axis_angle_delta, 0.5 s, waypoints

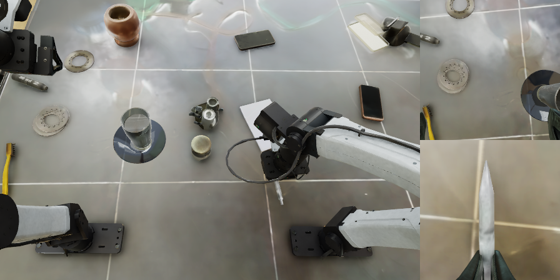R 157 -174 59, 0 0 -100, 15 -99 0, 9. L 283 356 312, 49 1 -87, -2 -100 -2, 98. Camera -84 25 720, 46 -4 -89, 1 -100 4

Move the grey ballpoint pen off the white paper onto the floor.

right position: -1.8 -1.0 -2.2; rotation: -0.25 0.29 -0.93 8.4; gripper: 0.0
left position: 0.0 0.0 0.0
